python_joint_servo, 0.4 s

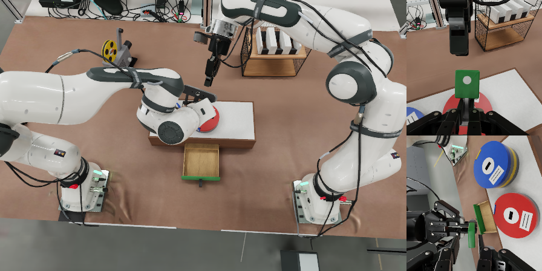R joints 17 28 28 -84 31 86 -29, 316 -15 333, -71 24 -66, 62 -22 -75, 33. L joints -13 -9 -61 -135 58 146 -101, 250 -2 273, 67 -25 -69, -34 -94 1, 12. Camera -248 -16 1116, 40 1 -92, 5 -100 1
right.servo_j([0.296, 0.481, 0.489, -1.465, 0.547, 1.497, -0.503])
right.gripper.move(0.033)
left.servo_j([-0.224, -0.158, -1.069, -2.362, 1.018, 2.539, -1.768])
left.gripper.move(0.012)

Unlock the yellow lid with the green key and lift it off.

right.gripper.move(0.032)
left.servo_j([-0.212, -0.207, -1.072, -2.378, 1.010, 2.548, -1.768])
left.gripper.move(0.000)
